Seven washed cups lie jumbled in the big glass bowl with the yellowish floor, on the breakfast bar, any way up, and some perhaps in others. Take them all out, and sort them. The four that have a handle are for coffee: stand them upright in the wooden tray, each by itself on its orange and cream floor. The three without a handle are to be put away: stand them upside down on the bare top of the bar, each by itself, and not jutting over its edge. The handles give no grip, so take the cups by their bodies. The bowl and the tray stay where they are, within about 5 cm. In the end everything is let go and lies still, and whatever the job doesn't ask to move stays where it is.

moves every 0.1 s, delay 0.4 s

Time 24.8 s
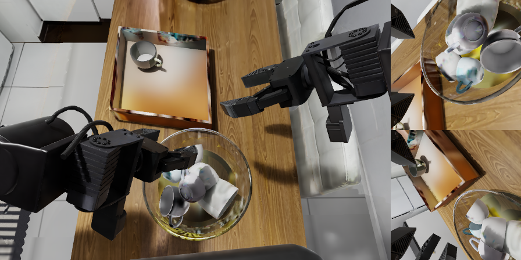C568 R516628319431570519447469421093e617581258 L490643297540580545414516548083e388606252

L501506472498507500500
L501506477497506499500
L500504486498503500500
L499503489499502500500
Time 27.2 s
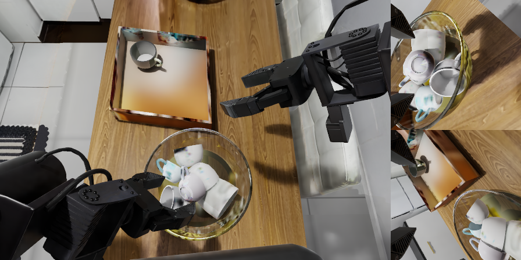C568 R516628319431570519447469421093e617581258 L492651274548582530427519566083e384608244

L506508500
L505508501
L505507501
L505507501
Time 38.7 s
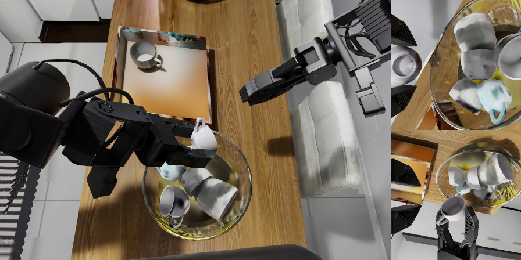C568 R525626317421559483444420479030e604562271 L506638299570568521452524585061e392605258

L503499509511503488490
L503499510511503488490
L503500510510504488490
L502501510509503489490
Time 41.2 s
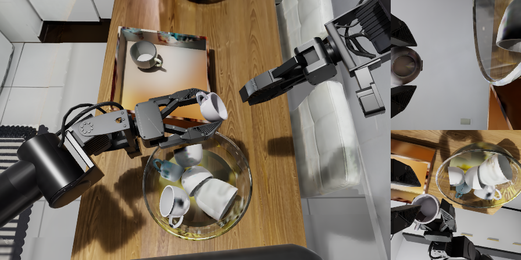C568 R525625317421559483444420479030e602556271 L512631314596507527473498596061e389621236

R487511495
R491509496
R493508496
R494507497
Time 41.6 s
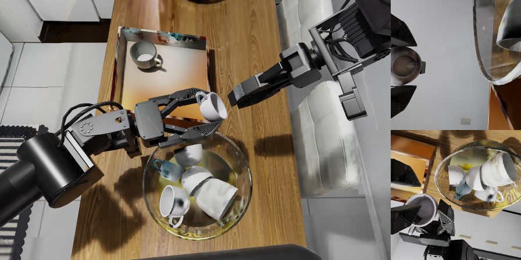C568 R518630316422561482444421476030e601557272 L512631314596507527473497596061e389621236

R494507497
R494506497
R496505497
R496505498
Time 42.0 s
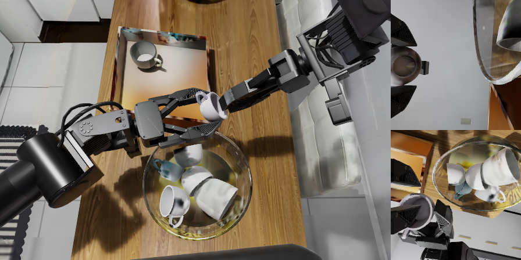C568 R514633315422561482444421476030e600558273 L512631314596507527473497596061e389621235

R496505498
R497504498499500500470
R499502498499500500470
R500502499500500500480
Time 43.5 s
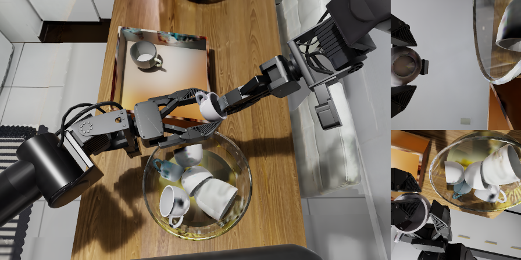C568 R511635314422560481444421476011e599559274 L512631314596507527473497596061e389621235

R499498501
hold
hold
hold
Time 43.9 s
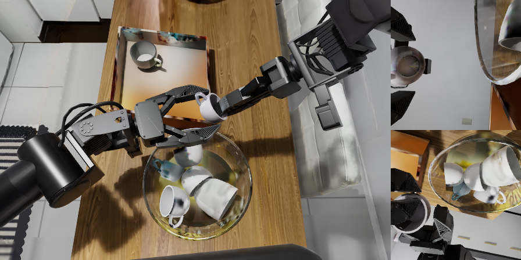C568 R512636314423561481444421476011e599559274 L512631314596506527473497596078e389621235

L485499496
L471499491
L475502493
L482508488500503505524
L483508481501507509524
R493497509503504499490 L490512480502509513519
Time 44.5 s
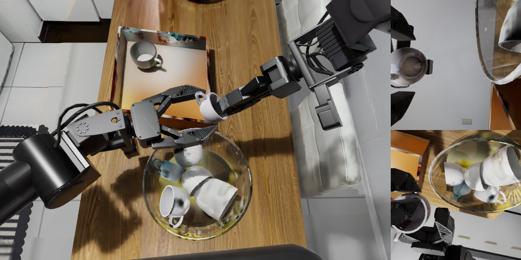C568 R512635314422560481444421476011e599559274 L506629313596505527473497596078e386618234

R487493519507508498490 L501514481503510515508
R485491524510511498490 L507512481503511515500
R484491526511512498490 L507511483503511514500
R489494514506507498490 L505505490503507509500
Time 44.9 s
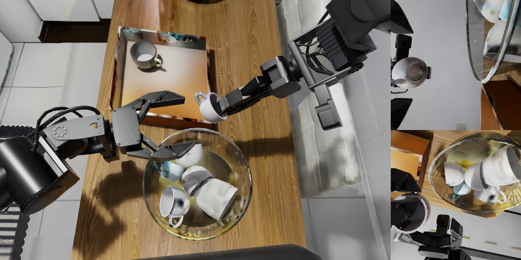C568 R510635316422561484443421476011e600559273 L500634307597517519482494598101e381612232

R489494515506509498490 L506505488503507509500
R485494526509514497490 L507512483503510513500
R484493525508515497490 L509512481503512515500e510504520
R484493523506516497490e503504499 L510510481503512515500
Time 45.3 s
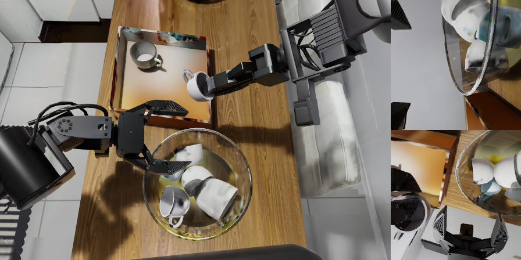C568 R505631326423564504437426475011e602556271 L502639300594534508497488599103e381609236

R487495521504517497490e502506501 L511509481503512514500
R488498517502517498490 L510510481503512514500
R491502514500517498490 L510511481503512514500
R492503512498516498490 L510511481503512515500
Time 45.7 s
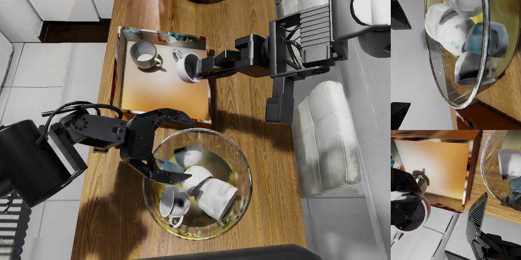C568 R499628339431567529428433483011e603555270 L504646292584554496514486598103e384609243

R494503509497516497490 L510511480503513515500
R495502507496517497490 L511510480504513514500
R495502503494516497490 L510510482504512514500
R497502502493515497490 L509510482503512514500e526479537
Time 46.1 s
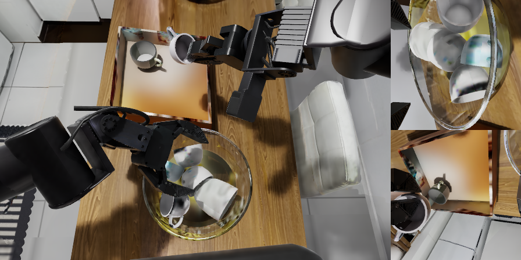C568 R497628347444568546424435503011e601556272 L506652284568572485533488594103e391609253

R498501501493515497490e483503510 L508509485502510511500e523476533
R499502500492515497490e482504510 L505507491503508510500
R497505496490515498490 L502503497502504506500
R499506497490515497490 L502500499
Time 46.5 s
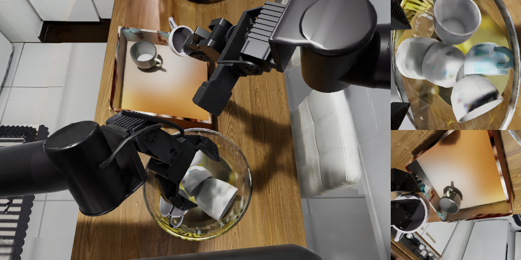C568 R496628351460575553425440528011e595555276 L509658275549584478551493586103e401606265

R500509496490514497490
R499511494489514497490 Le498490503
R500515491488514497490 Le498489504
R499517491488513498490 L499499503
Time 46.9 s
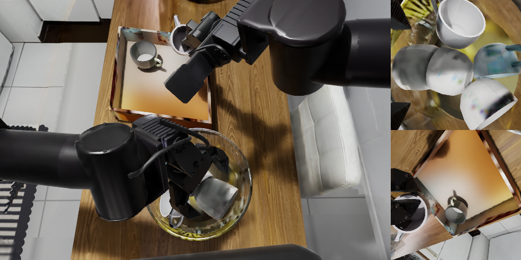C568 R497630350475583549432449552011e587555280 L510659273540589477557495582103e407600273

R499521489487512498490
R499523487486512497490
R499525486486512497490
R500526486486512498490e481521507
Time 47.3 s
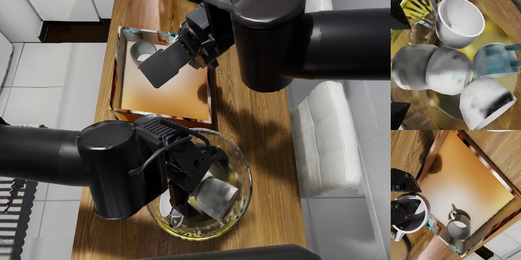C568 R497635347487592538443462573011e578556283 L510660274540589478557495582103e407598274

R500527484486512498490e482524506
R499528483485513498490
R498532486488510498490
R500535491491507498490
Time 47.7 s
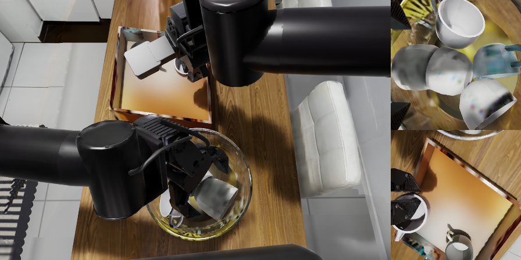C568 R497644341495598520457480588011e569561286 L510660273540589477557496582103e407598274

R501533490492506498490 Le499495501
R502529494496503499490 Le499494501
R501524497e499521500
R502520498e500519500
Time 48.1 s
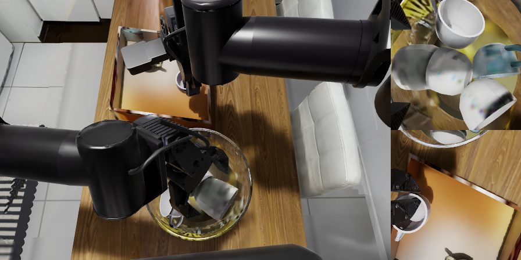C568 R497656336499600504470496595011e563569288 L510660273540589477557495582103e407598274

R501517496
R501513498
R501511499
R501510499
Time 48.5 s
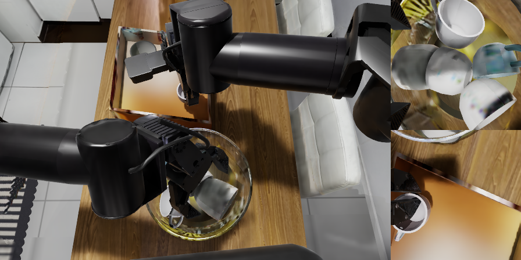C568 R497665335500600501472499596011e561576288 L510660273540589477557495582103e407597274

R502510499
R501509499
R501509499
R501507499e500511499
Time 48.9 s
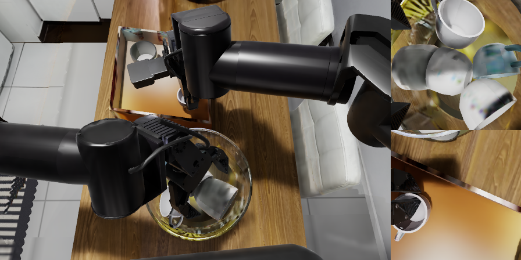C568 R497669335499600500473499596011e560579288 L510660273540589477557496582103e407597275

R502505499499500499517e500509499
R500504497498501500517
R500502499500501500514
R500502498500500500506
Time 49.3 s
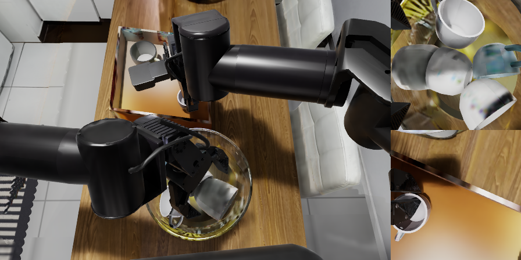C568 R497671335500600501472499596011e560581288 L510660273540589477557496582103e407597275

R501502497
R501501498
hold
hold
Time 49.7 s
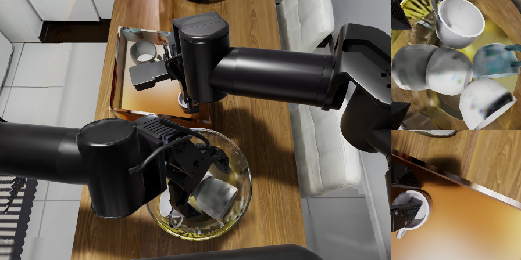C568 R497672335500600500473500596026e560582288 L510660273540589477557496582103e407597275

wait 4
R501486501 L501503500501500496500
R501472501 L502507500501500491500
R502462503 L500511497499500490500
R504460503 L498512497498500491500
R504465503 L498511498499499493500
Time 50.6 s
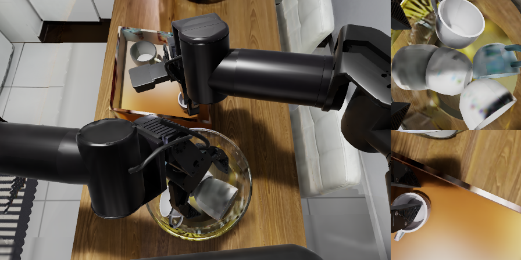C568 R497671334500600499473501596027e561581288 L511660274542588478557493582103e405597273

R513471504 L503516497499499495500
R520476503e522491498 L508518495499500496500
R521480503e522494497 L509517494499500497500e502503501
R513486501 L507511494e503498503
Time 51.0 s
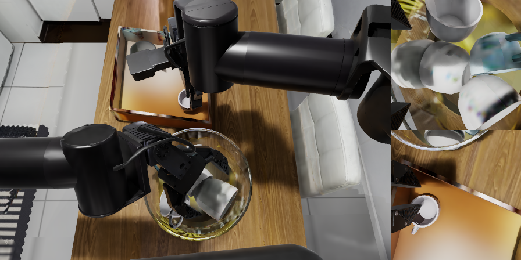C568 R499657334500600500473500596027e565574288 L512663274554581478556485582103e399601267

R511488502 L504508497
R510489502 L506506499
R509490502 L506506498
R507492501 L505505497
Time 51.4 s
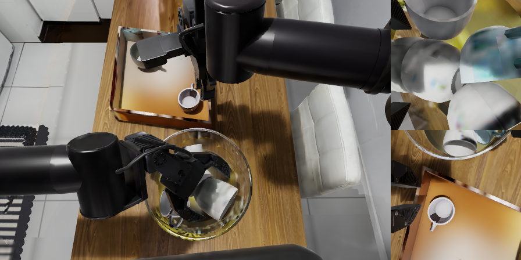C568 R506650334500600499473501596027e571571287 L515669272558578477555484582103e398603265

R506493501 L503505497
R505493501 L503504498e502495505
R505494501 L503504497e503494505
R503496501 L503503499
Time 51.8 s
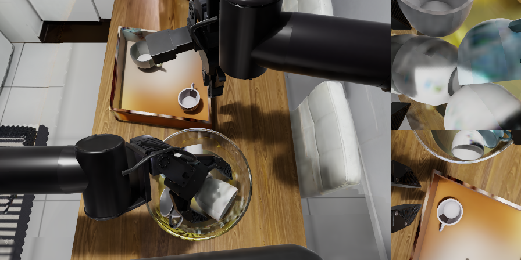C568 R510647335500600500473500596027e575569286 L516671272558579477555483582103e400603266

R501497500 L504504499
L503503499
L502501498
L501500498500500499460
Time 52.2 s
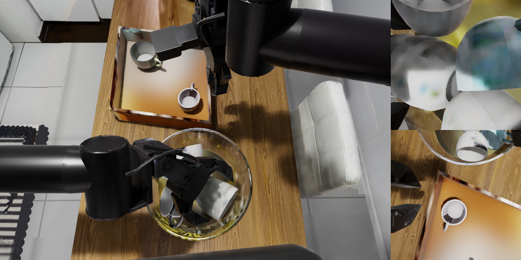C568 R512645335500600500473500596027e576568286 L517673271558579477555483582103e401603267

L501500499500500500460
L501501499500500500460e501497503
L501500499500500500460
L500500499500501500460
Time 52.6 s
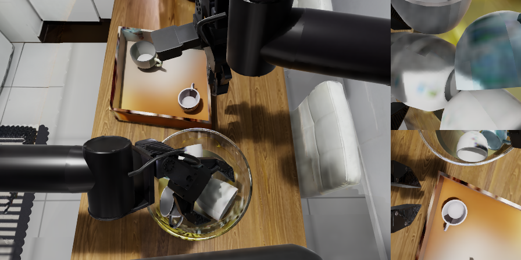C568 R512645335500600500473500596027e577567286 L518673271558578478555483582099e401603268

L500500499500500500460
hold
hold
hold
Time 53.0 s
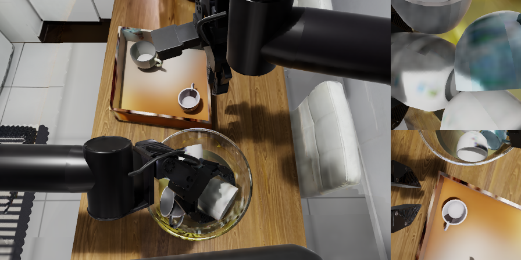C568 R512644335500600500473500596027e577567286 L518674271558578478555483582089e401602268

hold
L500492496
L501484492
L502473490
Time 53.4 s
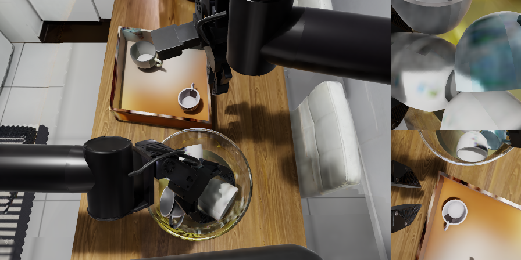C568 R512644335500600500473500596027e577567286 L518674271558578478554483582089e401602268

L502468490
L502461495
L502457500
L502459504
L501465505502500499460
